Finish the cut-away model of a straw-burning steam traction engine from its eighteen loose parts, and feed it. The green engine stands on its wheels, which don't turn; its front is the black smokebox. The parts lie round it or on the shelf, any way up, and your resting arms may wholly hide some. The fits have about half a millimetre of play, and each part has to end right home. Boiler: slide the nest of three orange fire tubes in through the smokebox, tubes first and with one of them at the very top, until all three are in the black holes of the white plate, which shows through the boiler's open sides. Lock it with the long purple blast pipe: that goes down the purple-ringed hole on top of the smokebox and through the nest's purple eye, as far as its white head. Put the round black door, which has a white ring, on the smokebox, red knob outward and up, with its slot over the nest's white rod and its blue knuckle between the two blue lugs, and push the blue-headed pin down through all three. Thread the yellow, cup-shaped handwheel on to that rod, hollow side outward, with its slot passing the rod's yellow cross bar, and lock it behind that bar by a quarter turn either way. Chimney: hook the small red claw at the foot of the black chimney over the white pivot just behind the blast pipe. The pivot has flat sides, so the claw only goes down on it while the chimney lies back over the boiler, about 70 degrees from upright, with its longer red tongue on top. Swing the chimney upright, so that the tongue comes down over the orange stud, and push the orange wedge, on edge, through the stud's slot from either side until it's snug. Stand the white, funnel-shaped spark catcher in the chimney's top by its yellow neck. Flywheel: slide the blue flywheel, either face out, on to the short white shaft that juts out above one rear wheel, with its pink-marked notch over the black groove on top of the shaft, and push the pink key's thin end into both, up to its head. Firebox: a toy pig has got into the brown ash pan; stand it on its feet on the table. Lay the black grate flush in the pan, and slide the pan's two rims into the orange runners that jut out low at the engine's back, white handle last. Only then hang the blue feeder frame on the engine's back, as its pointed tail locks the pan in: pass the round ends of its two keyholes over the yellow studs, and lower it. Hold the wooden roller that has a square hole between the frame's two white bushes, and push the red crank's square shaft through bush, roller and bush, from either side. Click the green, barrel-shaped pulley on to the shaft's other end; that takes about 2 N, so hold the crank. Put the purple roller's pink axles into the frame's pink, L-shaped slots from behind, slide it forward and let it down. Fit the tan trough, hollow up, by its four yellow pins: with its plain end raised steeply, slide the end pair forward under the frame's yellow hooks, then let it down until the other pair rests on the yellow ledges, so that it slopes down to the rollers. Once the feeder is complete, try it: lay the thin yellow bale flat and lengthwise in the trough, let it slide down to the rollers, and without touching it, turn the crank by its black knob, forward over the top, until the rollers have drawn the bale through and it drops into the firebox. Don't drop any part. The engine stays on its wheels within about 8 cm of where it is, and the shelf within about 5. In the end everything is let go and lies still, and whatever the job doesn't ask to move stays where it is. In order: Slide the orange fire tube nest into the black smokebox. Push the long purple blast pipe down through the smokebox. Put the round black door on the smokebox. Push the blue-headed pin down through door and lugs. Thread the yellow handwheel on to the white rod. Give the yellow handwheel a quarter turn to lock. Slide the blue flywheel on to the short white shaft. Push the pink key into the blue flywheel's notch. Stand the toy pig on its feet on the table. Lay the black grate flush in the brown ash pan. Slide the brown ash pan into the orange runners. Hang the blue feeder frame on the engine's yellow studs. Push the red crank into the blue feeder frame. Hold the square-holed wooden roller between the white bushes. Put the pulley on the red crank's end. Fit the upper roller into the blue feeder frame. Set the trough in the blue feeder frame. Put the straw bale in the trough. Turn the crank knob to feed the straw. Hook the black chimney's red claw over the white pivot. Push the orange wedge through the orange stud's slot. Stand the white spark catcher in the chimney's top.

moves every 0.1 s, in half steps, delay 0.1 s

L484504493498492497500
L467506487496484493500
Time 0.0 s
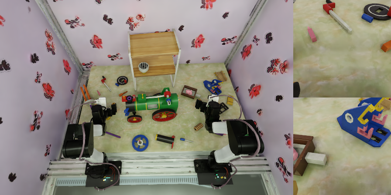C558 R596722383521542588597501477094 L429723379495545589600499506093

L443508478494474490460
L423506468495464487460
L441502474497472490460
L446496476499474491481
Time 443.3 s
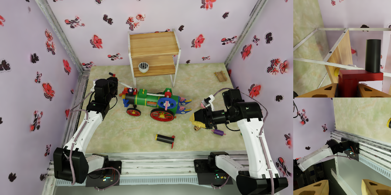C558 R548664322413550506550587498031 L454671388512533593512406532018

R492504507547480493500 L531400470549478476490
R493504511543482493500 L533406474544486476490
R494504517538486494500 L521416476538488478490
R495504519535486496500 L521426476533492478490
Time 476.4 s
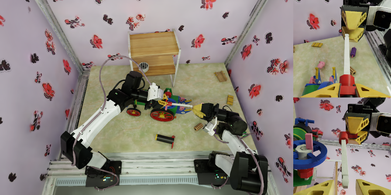C558 R552663339403491524504402482020 L522656343594532494488517402014

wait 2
R503496505487502505500 L479508492496494505490
R506490510477502511500 L456518484490488511490
R508486514469504514500 L432528471487482513490
R508484514467504515500 L418542463482478517490
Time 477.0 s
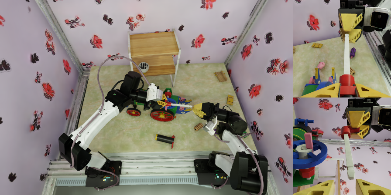C558 R553662340404490526508401491020 L519654339595532496490518402014

R509482516467504515500 L413554463479476519490
R509480516467504515500 L415560469478472522490
R509476516470504516500 L412568473476468523490
R508472514471504515500 L415570478478466522490
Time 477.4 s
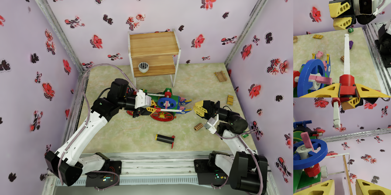C558 R554662342405488530515401508020 L507656333594535503497514401014

R509468516470506516534 L415572490478458522490
R512464516468506517534 L415574501478450522490
R513464518465508519519 L429580521478444522490
R513466522462508518500 L443584538477442520490
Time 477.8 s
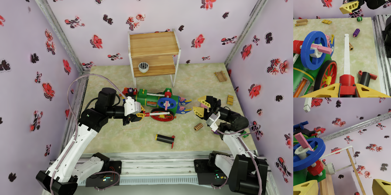C558 R556661345408486537525407528053 L494661330589541520517511402014

R512468521460508519500 L469596539470450520490
R514468520460508519500 L487600538467456519490
R514474520460508519500 L495574531478468513490
R514476520460508519500 L497548527488478507490
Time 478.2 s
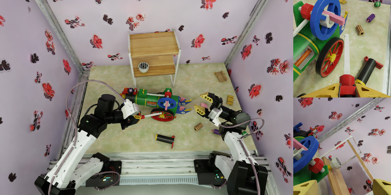C558 R559660349411487544536420548053 L491673332581552528533500406014

R513476518462508518500 L495528526494482506490
R512476516464508517500 L495524524498486504490
R511476514465508516500 L496522521498490504490
R511478514465508516500 L497522518498490504490
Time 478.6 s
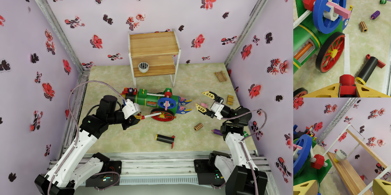C558 R561661352415489552547438563053 L491674333579553531537499407014

R512482512465508516500 L497520515498492504490
R511482510465508516500 L499516510498494504490
R510482508467508515500 L501508506
R509482507469508514500
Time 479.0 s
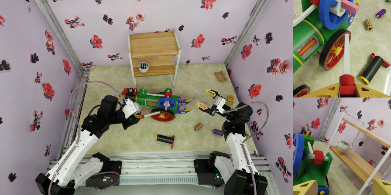C558 R563663355420495560556460572053 L490676335577555534541499409014

R509484507469510514500
R509486507470510513500
R508486505470510513500
R506484503472508512500
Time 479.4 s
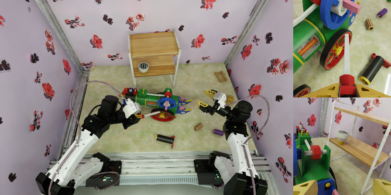C558 R566667358425503566565482574053 L490676335577555534541499409014

R504486502472508512500
R503486501472508512500
R503488501472508512500
R502488499474508511500
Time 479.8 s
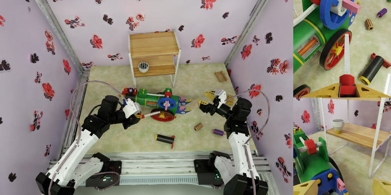C558 R568672360430513571572504570053 L490676335577555534541499409014

R500490500474508511500
R500492500474508511500
R498494501474510511500
R499496503474510511500
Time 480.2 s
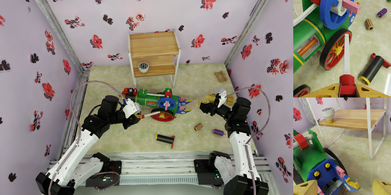C558 R571677360437524574578523559053 L490676335577555534541499409014

R498498504474510511500
R498496504474510511500
R497496502474510511500
R497496502476510510500
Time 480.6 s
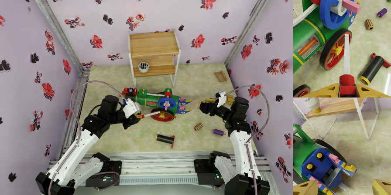C558 R573684360443538573581540543053 L490676335577555534541499409014

R496498500476510510500
R496500500476510510500
R496500500477512509500
R494500501477512509500
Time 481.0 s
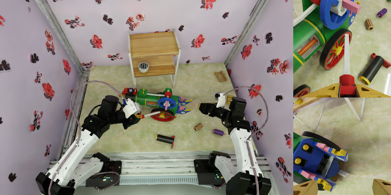C558 R574691358449551569583551524053 L490676335577555534541499409014

R494500501477514509500
R497500502476514507500
R497500502478516506500
R498500501478516506500
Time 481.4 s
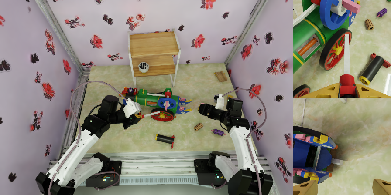C558 R576699356455564562583556502053 L490676335577555534541499409014

R497502499478518506500
R498504501477518504500
R497504499477518504500
R499504498477518504500
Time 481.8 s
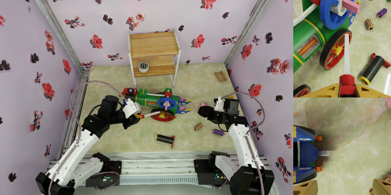C558 R577706352462576553581554480053 L490676335577555534541499409014

R498504497478520502500
R498504497478520502500
R499504494477520500500
R500504493476522498500
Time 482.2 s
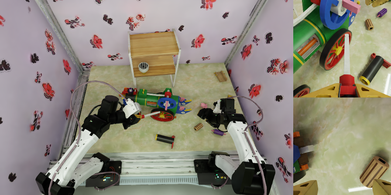C558 R579713347470586541578547459053 L490676335577555534541499409014

R499504491476522498500
R499502491477520497500
R497494499486514499500
R497488502490512499500
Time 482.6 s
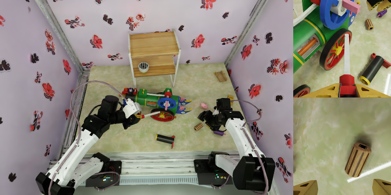C558 R580717343477593529574536443053 L490676335577555534541499409014

R494486506493508500500
R492484507496506500500
R491486508496506500500
R490484511498504501500
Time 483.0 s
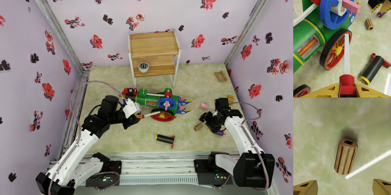C558 R582720340482596521570527434053 L490676335577555534541499409014

R487484513498504501500
R487486513497504502500
R487486513495504503500
R486484515
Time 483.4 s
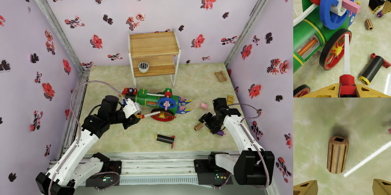C558 R582721338485598515567521429053 L490676335577555534541499409014

R485480518505498504500
R483478522508496505500
R484478524510494506500
R484476524510494506500
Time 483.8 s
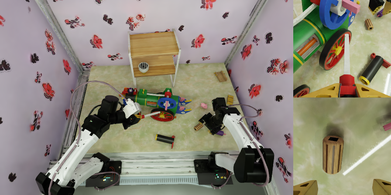C558 R582721337486598512565519427053 L490676335577555533541498409014

R484476524510494506500
R484480521509494507500
R487488513506496506500
R491496505503498505500
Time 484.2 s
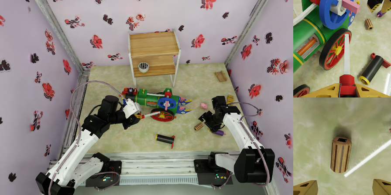C558 R582719340486598516566521428053 L490676335577555533541498409014

R490498503
R493498504
R495498503
R498500504
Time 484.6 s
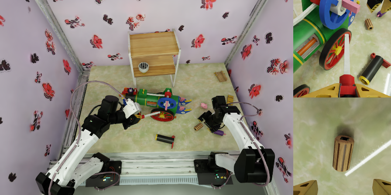C558 R581719340484597516566522429053 L490676335577555533541498409014

R499500503
hold
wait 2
R500514512498512492500
R498530520496526486500
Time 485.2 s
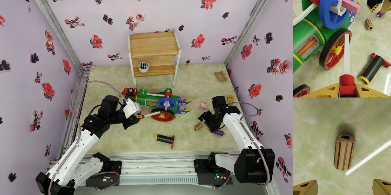C558 R580719340483597516566523429053 L490676335577555533541498409014

R492550518491528484500
R498558513489528486500
R503560505489524486500
R507554496490520487500
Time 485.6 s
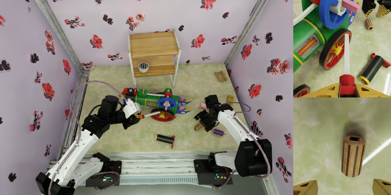C558 R576725343487598512561517422053 L490676335577555533541498409014

R510540494493514488500
R515526494497510490500
R517520493497508490500
R516520488497506490500
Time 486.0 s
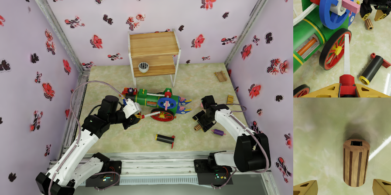C558 R576727344488599512558516420053 L490676335577555533541498409014

R517520485494506490500
R517520485494506490500
R513524487495504491500
R508528493497502495500
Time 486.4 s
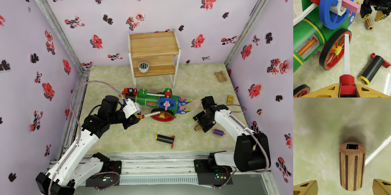C558 R577729343491599511557514419053 L490676335577555533541498409014

R503526498
R502518503
R499514505
R500516504
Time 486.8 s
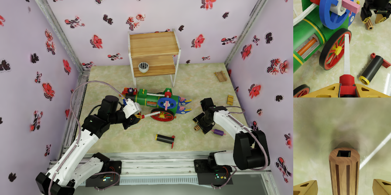C558 R577732342492599510557512418053 L490676335577555533541498409014

R499520503
R499520503
R499514503
R499506503
